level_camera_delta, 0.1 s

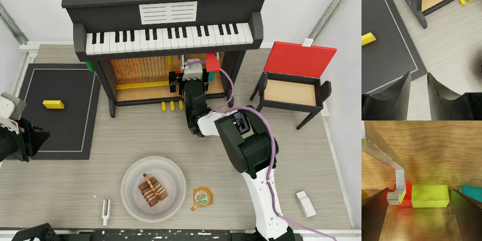R 31 776 560, -12 12 99, 99 0 12, 87. L -333 578 244, 36 50 79, 91 0 -41, 26. Camera 826, 1 90 43, 100 -2 0

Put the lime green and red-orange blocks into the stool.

R500507502501499500501 L499500500500499500501
